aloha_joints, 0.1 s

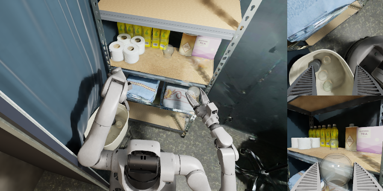R joints -91 -28 61 -156 68 -39 14, 457 -285 668, 93 35 -3, 35 -94 1, 85. L joints -87 -20 -171 -93 -140 20 -48, 497 182 395, -3 -7 -100, -74 -66 7, 105. Camera -182 -8 1538, 56 3 -83, 6 -100 1
[-1.523, -0.349, -2.978, -1.622, -2.443, 0.345, -0.842, 0.87, -1.588, -0.481, 1.062, -2.721, 1.187, -0.675, 0.236, 0.71]

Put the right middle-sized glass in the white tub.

[-1.523, -0.349, -2.978, -1.622, -2.443, 0.345, -0.842, 0.88, -1.613, -0.456, 0.991, -2.738, 1.117, -0.642, 0.249, 0.67]
